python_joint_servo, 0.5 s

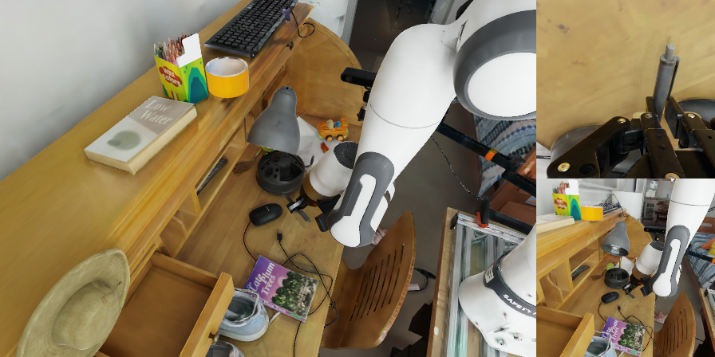R joints 8 34 -14 -145 4 200 22, 504 -93 47, 34 -17 -93, 48 88 1, 15. Camera 341 440 776, 30 -61 -74, -90 -44 0
arm.servo_j([0.147, 0.585, -0.246, -2.539, 0.070, 3.485, 0.385])
arm.gripper.move(0.015)

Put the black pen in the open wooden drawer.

arm.servo_j([0.167, 0.500, -0.265, -2.605, 0.069, 3.461, 0.363])
arm.gripper.move(0.000)
